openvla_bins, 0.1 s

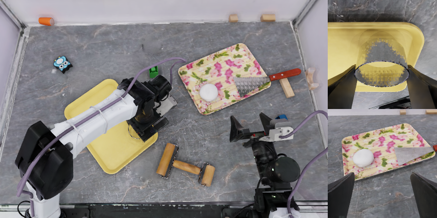R 253 25 712, -13 -92 36, 99 -11 8, 85. L -85 70 795, 2 34 94, 63 73 -27, 69. Camera 817, -2 -35 -94

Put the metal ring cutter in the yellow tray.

128 128 128 128 128 128 255 128 128 128 128 128 128 84
